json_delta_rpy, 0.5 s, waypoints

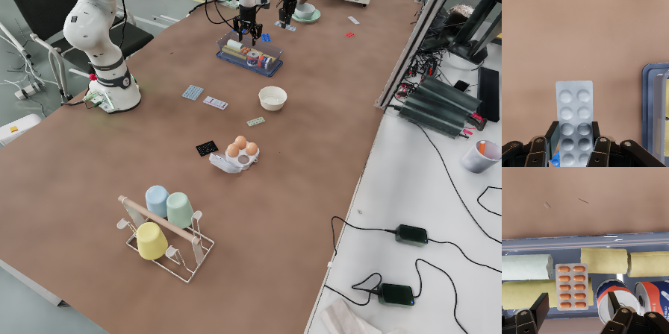R 304 9 91, 2 1 -100, 100 -6 2, 70. L 416 200 124, 1 -2 -100, -8 -100 1, 40. Camera 884 -1138 848, -24 54 -81, 89 46 4

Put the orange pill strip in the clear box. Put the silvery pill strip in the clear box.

{"right": {"position": {"x": 12.4, "y": -93.3, "z": 28.9}, "rotation": {"roll": -0.3, "pitch": 1.3, "yaw": -4.1}, "grip": 0.83}, "left": {"position": {"x": -11.0, "y": -53.4, "z": -0.5}, "rotation": {"roll": 0.9, "pitch": 0.5, "yaw": 0.6}, "grip": 0.00}}
